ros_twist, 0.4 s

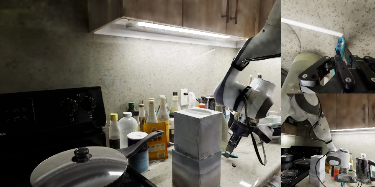R 534 -240 26, 35 6 -93, -28 96 -4, 18. Camera 140 489 396, 81 -57 -13, -58 -82 -3

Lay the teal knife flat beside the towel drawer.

twist: {linear: {x: 0.001, y: 0.000, z: -0.001}, angular: {x: 0.00, y: 0.00, z: 0.00}}
gripper: {position: 0.000}
